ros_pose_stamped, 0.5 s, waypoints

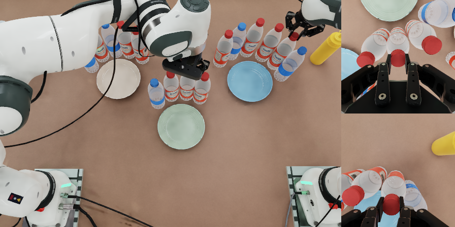R 543 -427 224, 1 -1 -100, -48 -88 0, 30. L 400 -17 227, 1 0 -100, 36 93 0, 29. Camera -32 37 1048, 31 1 -95, -1 -100 -2
right_pose: {position: {x: 0.5431, y: -0.4275, z: 0.2235}, orientation: {x: 0.969, y: -0.247, z: 0.003, w: 0.002}}
right_gripper: {position: 0.0296}
left_pose: {position: {x: 0.4001, y: -0.0172, z: 0.2266}, orientation: {x: 0.181, y: 0.983, z: -0.001, w: 0.006}}
left_gripper: {position: 0.0288}

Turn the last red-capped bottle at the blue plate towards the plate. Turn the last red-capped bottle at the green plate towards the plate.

right_pose: {position: {x: 0.5476, y: -0.4246, z: 0.2280}, orientation: {x: 0.970, y: -0.242, z: 0.002, w: 0.002}}
right_gripper: {position: 0.0001}
left_pose: {position: {x: 0.4004, y: -0.0173, z: 0.2267}, orientation: {x: 0.192, y: 0.981, z: -0.002, w: 0.002}}
left_gripper: {position: 0.0000}
